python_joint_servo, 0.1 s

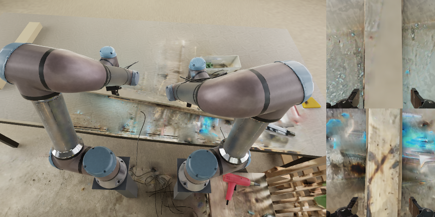R joints -71 -98 -131 -42 90 -61, 434 -202 72, 0 -1 -100, -99 17 0, 88. L joints 80 -72 120 -138 -91 -90, 510 242 59, 0 0 -100, -99 17 0, 87. Camera -189 -41 976, 53 0 -85, 3 -100 2
right.servo_j([-1.245, -1.707, -2.290, -0.728, 1.564, -1.066])
right.gripper.move(0.088)
left.servo_j([1.388, -1.252, 2.097, -2.417, -1.583, -1.579])
left.gripper.move(0.087)

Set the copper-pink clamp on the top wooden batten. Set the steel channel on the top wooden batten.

right.servo_j([-1.246, -1.703, -2.287, -0.731, 1.564, -1.066])
right.gripper.move(0.087)
left.servo_j([1.388, -1.256, 2.097, -2.410, -1.583, -1.578])
left.gripper.move(0.088)
